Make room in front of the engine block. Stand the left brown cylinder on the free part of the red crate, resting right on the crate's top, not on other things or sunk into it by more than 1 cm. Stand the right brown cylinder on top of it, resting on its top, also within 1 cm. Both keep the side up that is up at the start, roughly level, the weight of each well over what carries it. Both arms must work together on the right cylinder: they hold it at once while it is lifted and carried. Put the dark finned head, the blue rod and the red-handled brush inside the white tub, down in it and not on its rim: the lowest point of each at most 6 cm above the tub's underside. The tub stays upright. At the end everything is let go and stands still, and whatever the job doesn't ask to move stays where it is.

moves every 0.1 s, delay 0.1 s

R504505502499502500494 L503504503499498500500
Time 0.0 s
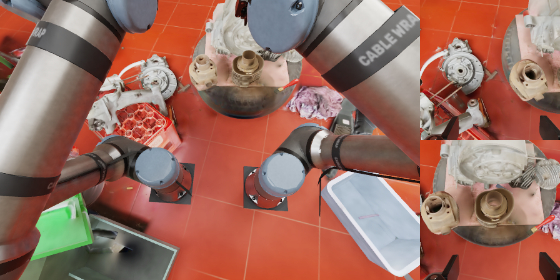C565 R534587378505589545600497494088 L448583384503587549600501492088

R508510503499504500494 L505508505498497500500
R518523508497509501477 L512518512495493500500
R527535512496514501477 L518528518493489500500
R540552518494520502466 L528541528489484499500
R551565523492526503467 L535552535487479499500
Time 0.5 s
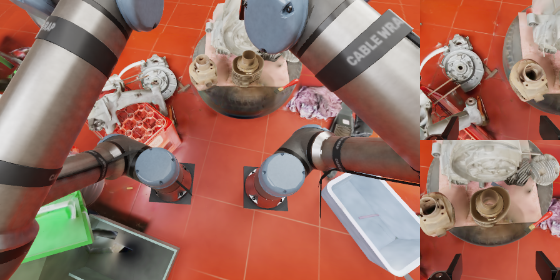C565 R538592379507590543599498488075 L450586387501589546600501497088

R561577527491531504473 L542561542484476498500
R567584529490534505476 L546567546483473497500
R571589530490535505489 L549569548483472496500
R572591531490536506492 L550571549483471495500
R573593531490536507500 L551572549483471494500
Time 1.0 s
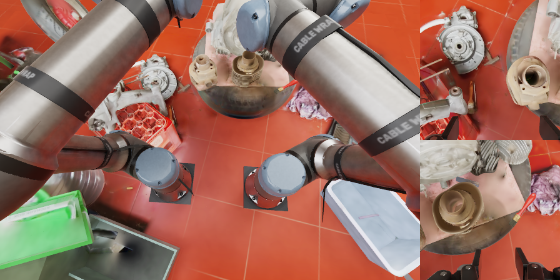C565 R555614388515594531591499458041 L463604399493595530598500521088

R574593531490537508500 L551573550483471493500
R573594530491537508500 L551573549483471492500
R573594530492536509500 L550573548484472492500
R567592527493533508500 L544572543486475492500
R561590525494530508500 L539572538488478492500
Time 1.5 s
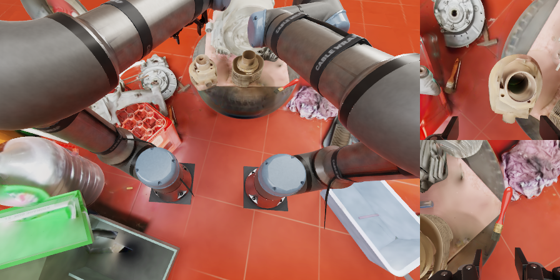C565 R577642397516598515569500427040 L478626414494599511587500549088

R549580521496523506500 L530565529491483494500
R539572516497518505500 L522558522493487495500
R527556511498512503500 L514545514496492497500
R518542507499507502500 L508535508497495498500
R510527504499504501500 L504523504
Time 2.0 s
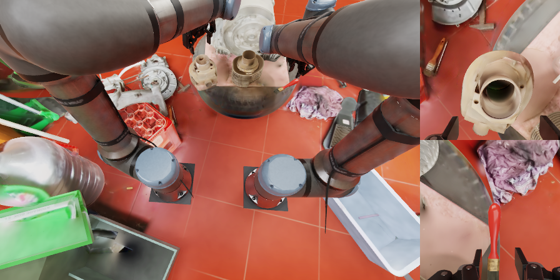C565 R591664404513599508550500413040 L487644422500600501577500564088

R506517502 L501515502
R503510500 L500508501
R502505500 L500504500
R501503499 L500502500
R501502499
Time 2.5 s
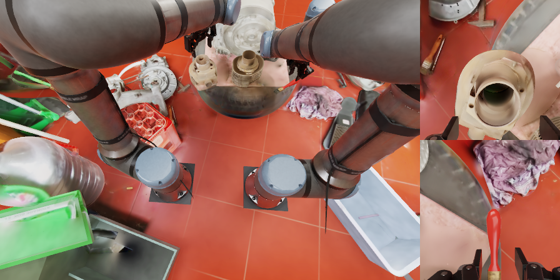C565 R592670404512599507548500412040 L487649423500600500576500565088

hold
hold
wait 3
R499504501 L500504500
R498508502 L500508501
R498518503 L499519501
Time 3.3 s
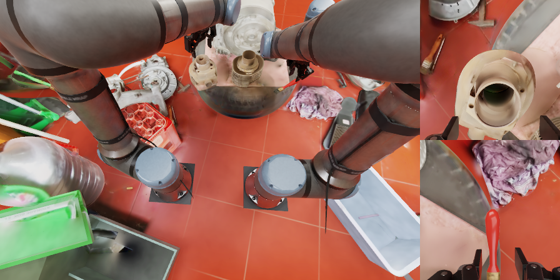C565 R593670404512599506548500412040 L487649423500600499576500565088

R497526504 L499527501
R498533504 L499534501
R499536504 L499537501
R500532503 L499532501
R501526503 L499526500
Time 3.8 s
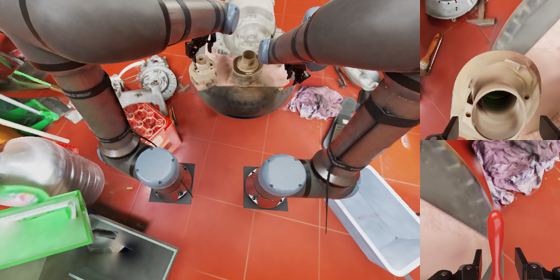C565 R592678405512599506547500412040 L487657423500600499576500565088

R501517502500500500460 L500517500500500500460
R500510501500500500460 L500510500500500500460
R500505501500500500460 L500505500500500500460
R500502500 L500502500
R500501500500500500475 L500501500500500500460
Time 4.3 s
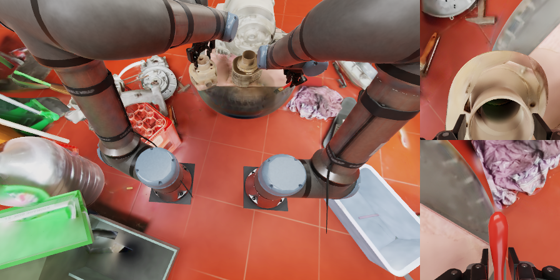C565 R593683406512599506547500412023 L487662424500600500576500565070

R500501500500500500479 L500501500500500500460
R500501500500500500479 L500501500500500500460
R499496499500500500479 L499499498500500500460
R499491499 L498497497
R501482495 L497493492
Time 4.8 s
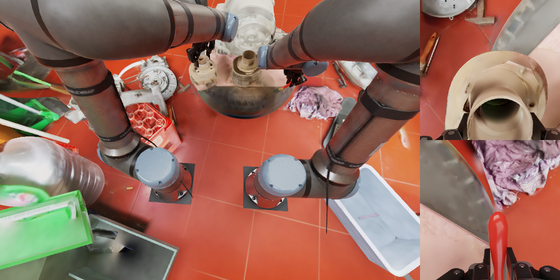C565 R593683406512599507547500412021 L487662424500600500576500565066

R504473492500501500490 L495489487
R515467482501503500490 L492483479
R526464471501505500490 L491478472501499500490
R544470455501508500490 L489475463501497500490
R559477441500510500490 L487476455501495500490
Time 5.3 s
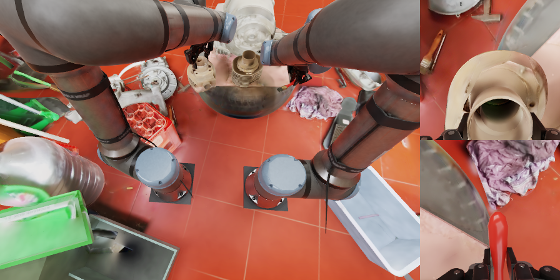C565 R596676401512599506545500411021 L485660418500600499576501565066

R573486429500512500490 L485478446501493500490
R581493420500514500490 L484480440501491500490
R585499414500514500490 L482481436501490500490
R586502409500514500490 L480482434501490500490
R585504406500514500490 L477483433501489500490
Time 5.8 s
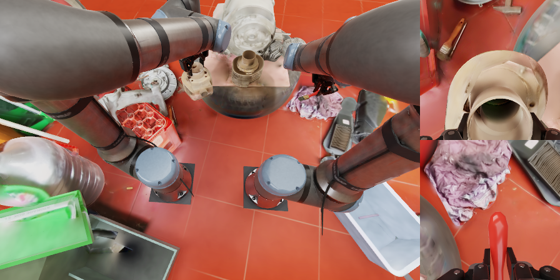C565 R617673380513599504534500406021 L480655402500600499570501571066

R584506404501513500490 L475484433501489500490
R582507401501513500490 L471485435501488500490
R580508400501513500490 L468486437501488499490
R574509396500513500490 L463487441501488499490
R568511393500513500490 L458487445501487499490
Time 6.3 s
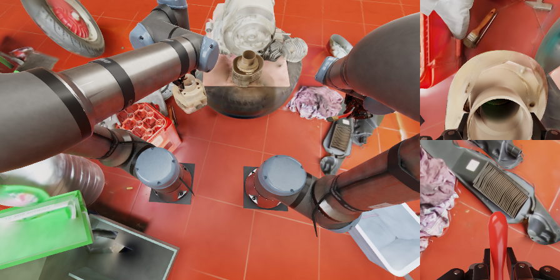C565 R643675351513599503520500402021 L472650382499600499562501579066

R558513389500512500490 L452488450501487500490
R550515385500512500490 L447488454501486500490
R542517381500512500490 L444490457501486500490
R536519378500513500490 L441490458501486500490
R532520377500513500490 L441492458501487500490
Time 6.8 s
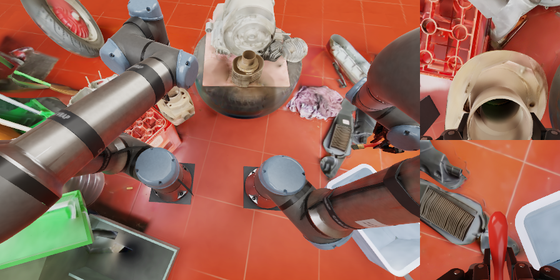C565 R660679318513599501507500400021 L457648366500600499550501587066

R529522376500513499490 L441493457501487500490
R527524376500514499490 L445496460501489500490
R527526376500514499490 L448500463501490500490
R526529379500514500490 L455507471501492500490
R526532381500514500490 L461513478501493500490
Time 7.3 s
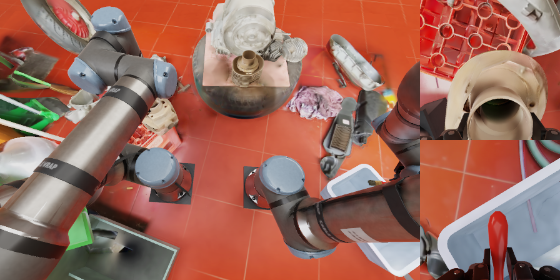C565 R669686281514599499493500400021 L440647354500600499538501592066

R523541392500513500490 L471519488501495500490
R520549403500512500490 L478523496501497500490
R515562424500510500490 L485524501
R512573442500507500490 L490523503
R508582462500505499490 L494519504
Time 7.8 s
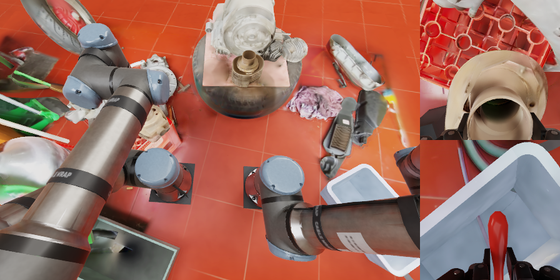C565 R676699250513599497480500402021 L431653350500600499534501594066

R505588478 L496515503
R502584488 L498510503
R501579495 L499506503
R500564498 L499502502
R501551499 L499500502
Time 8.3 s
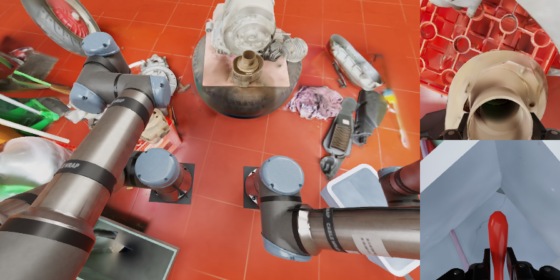C565 R677724242514599497476500403021 L430658350500600499533501594066

R501535499 L500499502
R501524500 L500498502
R501514500 L500498502
R501508500 L500498502
R501504500 L500498502
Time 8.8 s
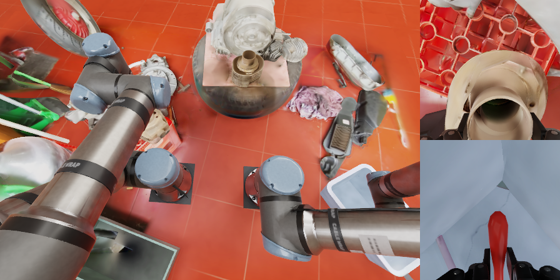C565 R677735242514599497476500403021 L430658350500600499534501594066

R501501500
hold
hold
hold
hold
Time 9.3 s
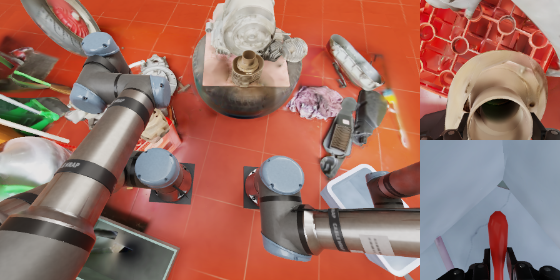C565 R677736242514599497476500403021 L430658351500600500534500594066

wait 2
R501499500500500500519 L500501499500500500522
R501499500500500500519 L500500499500500500522
R501496500500500500519 L500500499500500500522
R501494500500500500519 L500500499500500500522
R500483500500500500512 L500497499500500500517
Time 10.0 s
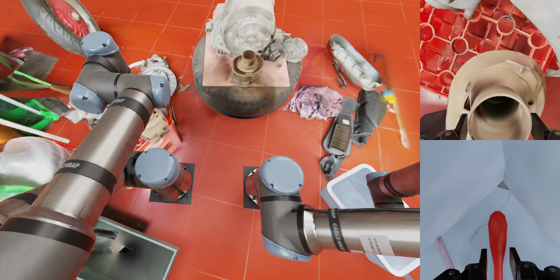C565 R677736242514599497476500403034 L430657351500600500534500594078

R500473500 L500494498
R499457500 L500485498
R499443500 L500477499
R499431502500499500500 L504469502499498500500
R499423504500497500500 L507463505499497500500
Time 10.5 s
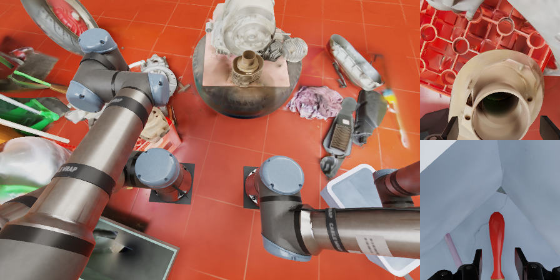C565 R678726242514599497476500403040 L430654351500600500534500594088

R500423517500491498508 L516463512499493500484
R501424529501485496508 L525465518500490500484
R503431550501475492522 L537473526500486500467
R504438567502466489522 L547480533500482500467
R505446586502458486529 L555486539500479500464
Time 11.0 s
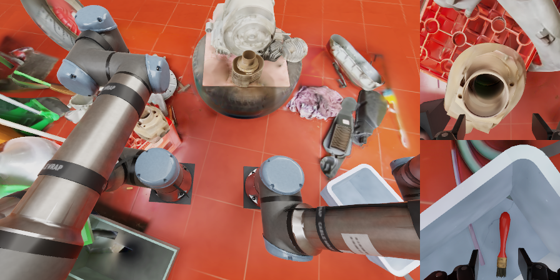C565 R678703248517598499488501401048 L435644355500600500526500597073

R505451600502452484529 L560490543500477500466
R502457609503450484524 L563492546500476500470
R499460615504449484523 L565493547500475500474
R493464618506452486513 L565494547500475500485
R489467620507454487510 L566494547500475500489
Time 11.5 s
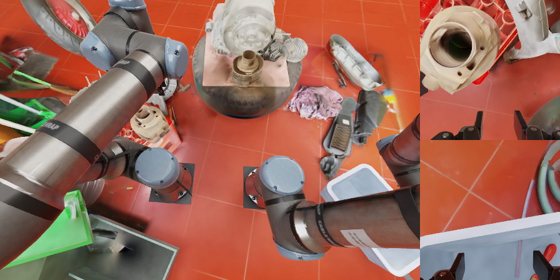C565 R680688278530595513536502407081 L453640368500600500503500600034

R484469621508457489500 L566494547499475500500
R481471621508459490500 L566494547499475500500
R478472621509461491500 L566495548499475500500
R477472621509461491500 L566495548500475500500
R471473618510462492500 L566495548500474500500
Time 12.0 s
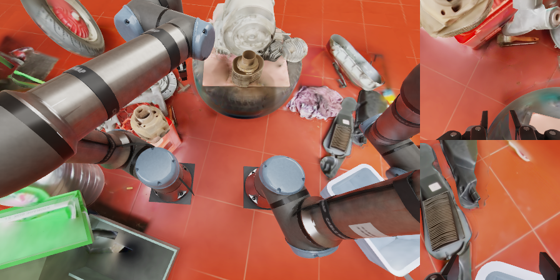C565 R676679314530589535573502432088 L473638382500600500477500597027

R467472616510462493500 L566495548500474500500
R457472611510463494500 L566495547500474500500
R448473607511464495500 L566495547500475500500
R436473601511464497500 L566495547500475500500
R427474596511465498500 L566495548500475500500
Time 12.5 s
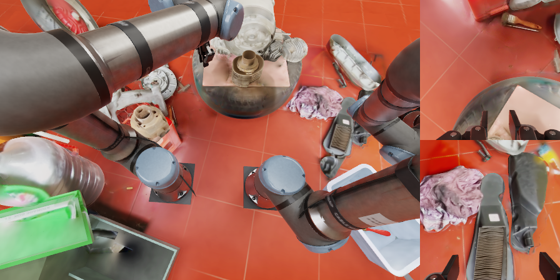C565 R665671348518583553594502465088 L492636397500600500452500588027

R420474592511465499500 L566495548500475500500
R415474589511465499500 L566495548500475500500
R412475587512465499500 L566496547499475500500
R411475585512465500500 L566496547499475500500
R407474579512464501500 L563498545499475500500
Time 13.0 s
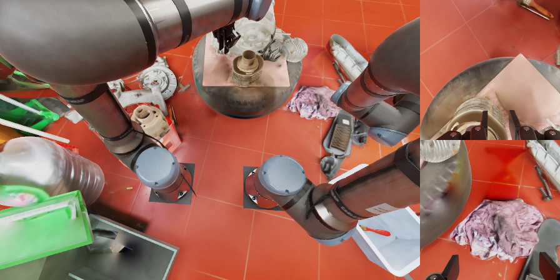C565 R642663376497575566600502501088 L512634411500600500431500572027

R405473574512463502500 L560501543500476500500
R399473564511462503500 L551509537500480500500
R395472555511461504500 L544516532500483500500
R389471544511460506500 L531523523500488500500
R385469536511459507500 L522527516500492500500
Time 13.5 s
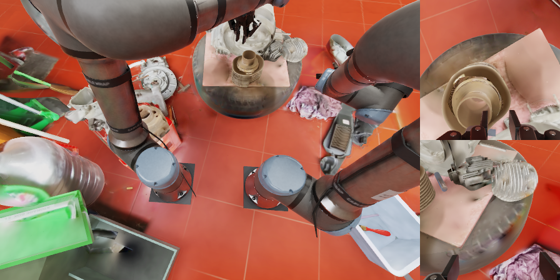C565 R613655398470567568592502539088 L529635423500600500416500554027

R383470529511459508500 L513525509500495501500
R382470526511459509500 L507522505
R387476525510462508500 L504516503
R392482524509466508500 L501512501
R407491523507473506500 L500508500
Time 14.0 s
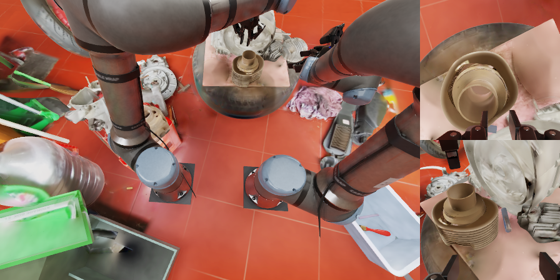C565 R579646408438556555567501574088 L534641426500600501413500550027

R420499521505479505500 L500505500
R441505517503486503500 L500504499
R457508514502491502500 L499503499
R473507510501495501500 L499503499
R484506506 L499502500
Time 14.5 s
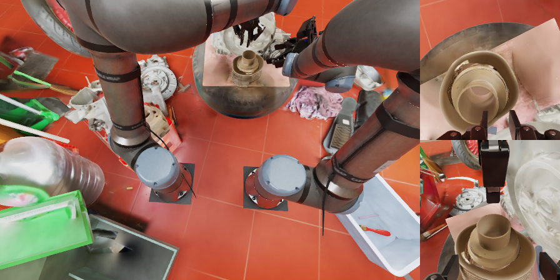C565 R557644414425550544551500586088 L534642426500600500413500550027

R491504504
R496503502
R498503501
R499502501
R499502500
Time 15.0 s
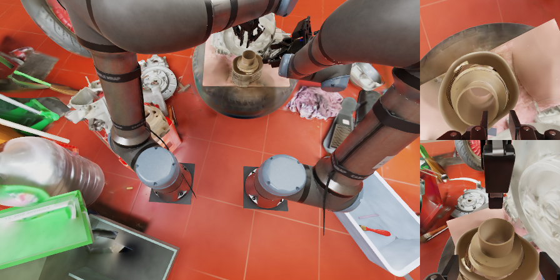C565 R554645415425550543549500587088 L534643426499600500413499549027

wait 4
R497502502 L501503500
R493505504 L501506500
R484511509 L501514500
R476517514 L500522501
R468522519 L500530501
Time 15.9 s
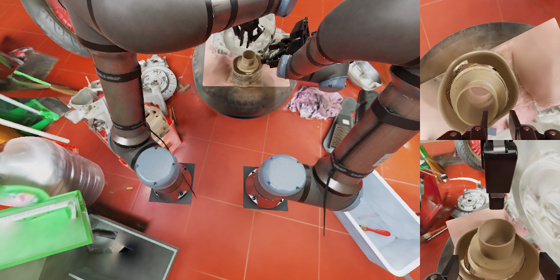C565 R552647416424550543549500587088 L534644427500600500413500549027

R461526522 L500535501
R461526522 L500535500
R463524522 L499533500
R470519517 L499527499
R477515513 L499521499
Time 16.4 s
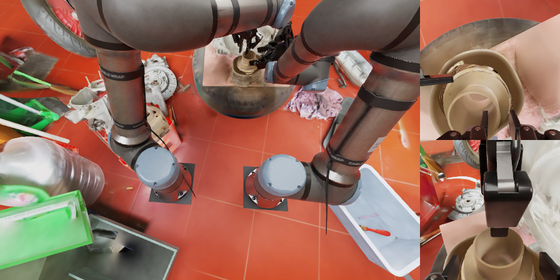C565 R541654422424550543549500587088 L534653427500600500413500549027

R485509509500500500460 L500514499499500500474
R492505505500500500460 L500509499499500500474
R496502503500500500460 L500505499499500500474
R498501502 L500503499
R499500501500500500460 L500502500500500500488
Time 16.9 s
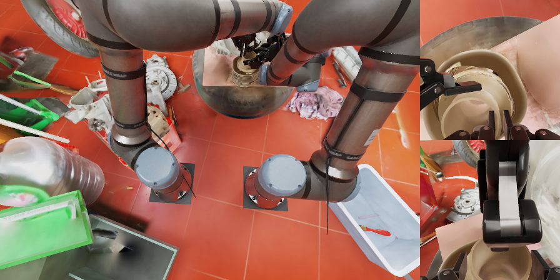C565 R537657425424550543549500587067 L534657427500600500413500549010

R499500501500500500460 L500502500500500500495
R500500501500500500460 L500502500500500500495
R500500500500500500460 L500502499500500500495
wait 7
R499498498 L499499497
R498496496 L498497495
R496490491 L496492490
R493485486 L493486485
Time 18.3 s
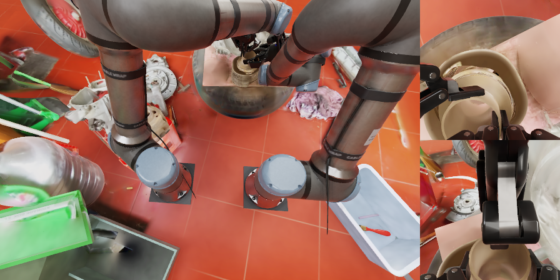C565 R537657424425550543549500587062 L533657427500600500413500549006

R485476478 L485478477
R478468472501499500490 L478470471500498500495
R466463466501498500490 L466465464500497500495
R456459461501496500490 L455462459501496499495
R444458457501495500490 L444460456501495499495
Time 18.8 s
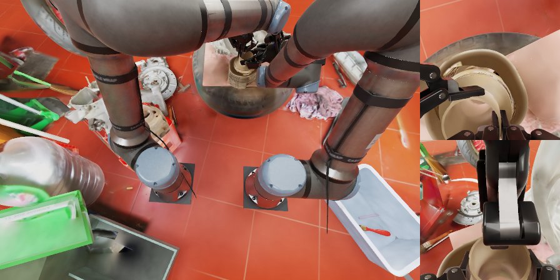C565 R531651417424550542548501588062 L528651420499600499413500549006

R435457455501494500490 L435459453501494499495
R429457453501494500490 L428459451500493500495
R425456452501493501490 L425459450500493500495
R424456452501493501490 L423459450500493500495
R423456452501493501490 L423459450500493500495
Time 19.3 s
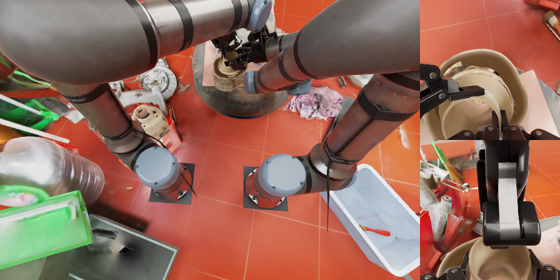C565 R512639404422551537543500590062 L508639406500600500410500543006

R423457452501493501490 L422459449500493499495
R422457451501493500490 L422459449500493499495
R422459451501493500490 L422461449501493499495
R422462450500493500490 L421464448500493500495
R421467450500493501490 L421469448501492500495
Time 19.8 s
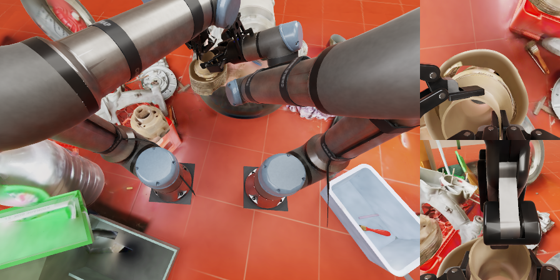C565 R488627389419550531536500593062 L485627391500600499407500536006

R420472449500493501490 L420474447500492500495
R418478449500493501490 L418480446500492500495
R417483448500492501490 L417485446500492499495
R416487447500492501490 L417489445501492499495
R416490447500492501490 L416492445501492499495
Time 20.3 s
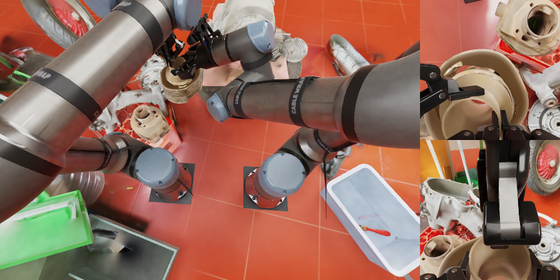C565 R463620374417550524528500596062 L460620376500600499404500528006

R417492447501493500490 L417494445501492500495
R418493448501493500490 L418495446501493500495
R425498453500494500490 L425500451500493500495
R432502458500494501490 L433504456500494500495
R447507467500495501490 L447509465500495500495
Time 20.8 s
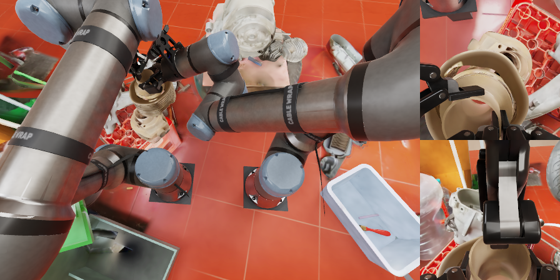C565 R439619359416551518520500598062 L435618360500600499402500521006

R459511474500496501490 L459513473501496500495
R473512483 L473514482
R484513491 L484514489
R491510496 L491511495
R496507498 L496509497
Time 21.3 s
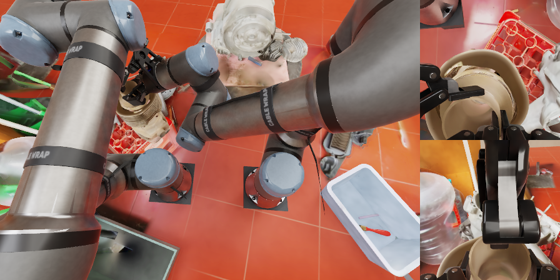C565 R427622351415551514516500599062 L424622352501600500401501517006

R498503500 L498505499
L499503499
hold
R499498501
R499498501
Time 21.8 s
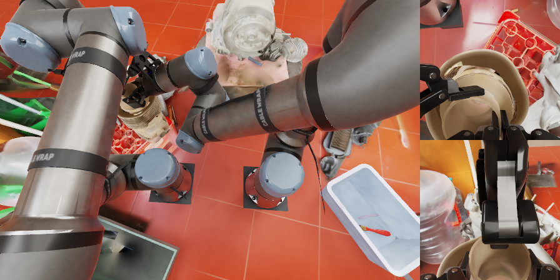C565 R427624351415551514516500599062 L423624352501600500401501516006

R499498501
R500498501
R500498501
R500498501
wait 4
R500498501500500500526 L500500500499500500521
R500498501500500500526 L500499500499500500521
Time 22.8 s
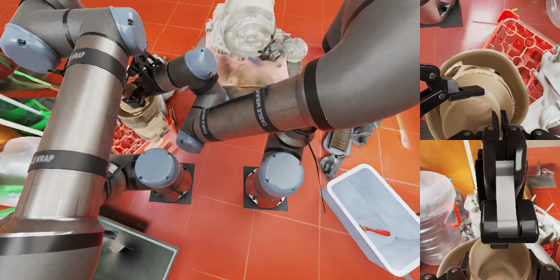C565 R426624351415550514516500599062 L423624352500600500401500517006

R502497500500500500526 L500500500499500500521
R504496500500500500526 L500499500499500500521
R513492498500500500521 L500496500500500500509
R521490496500500499505 L500493500
R535484495 L500484500
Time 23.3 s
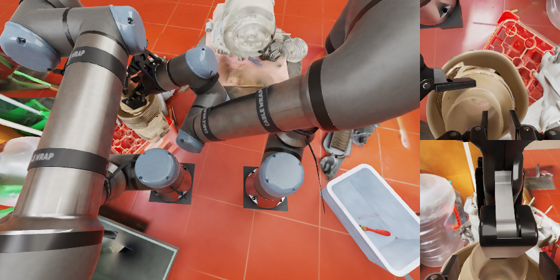C565 R427622351414549514516500599088 L423624352500600500401500516027

R547480495 L500477500
R558482503500502498491 L500466500
R567485511500503498491 L500458500
R572497527499505497477 L500452500
R575507540499507496477 L500449500
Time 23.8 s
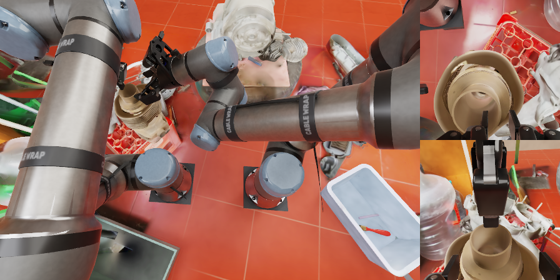C565 R441616352415550516518500598083 L423616352500600500401500517026

R578519554499509495468 L500452500
R579527563499510495469 L500456500
R583534566499511494471 L500465500
R586538566499512494473 L500473500
R592540560498512494484 L500483500
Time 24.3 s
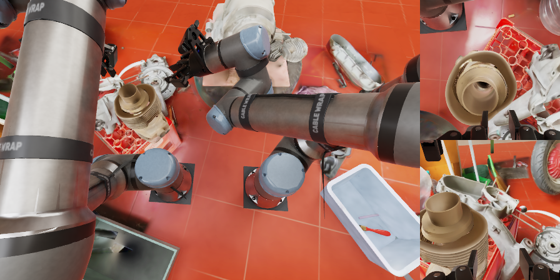C565 R464621368419553524527499596049 L423602352500600500401500517026

R596541554498512494487 L500490500
R600542548498513494500 L500494500
R602543544498513494500 L500497500
R603543543498513494500
R603543544497513494500
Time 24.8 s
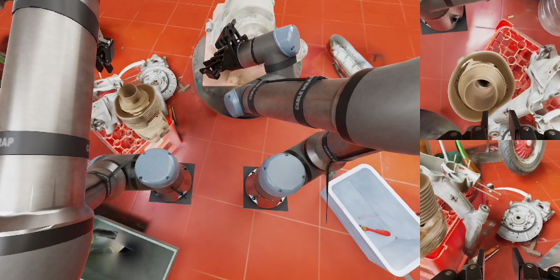C565 R493632385426558534540497592034 L423599352500600500401500517026

R602543547497513494500
R600542550497513494500
R599542552497513495500
R598543554497513495500
R597543555497513495500
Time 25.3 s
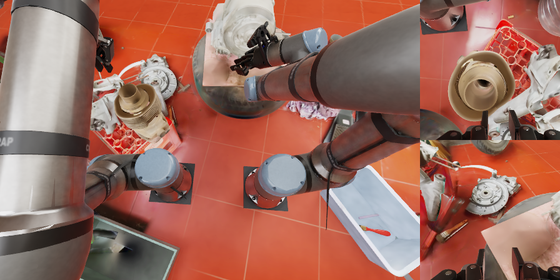C565 R523644400435563542552496585034 L423599352500600500401500517026

R597543557496513495500
R595543557496513495500
R593543557496512495500
R580544555496511496500
R569545554497510496500
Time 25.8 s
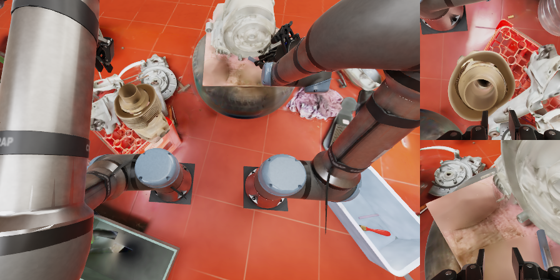C565 R551656418445567549563495578034 L423599352500600500401500517026

R549543547497508497500
R533541540498506498500
R518534530498504499500
R507528522
R501519513
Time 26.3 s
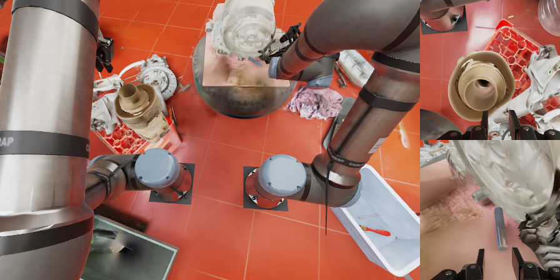C565 R566668432451570552569494573034 L423599352500600500401500517026

R499513507
R498508503
R498505500
R499504499
R499503499
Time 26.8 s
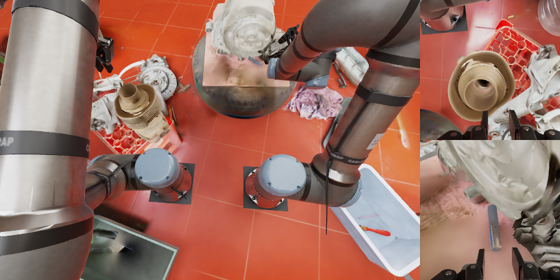C565 R566671435451570552569495572034 L423599352500600500401500517026

R499502499
R499502499
hold
hold
hold
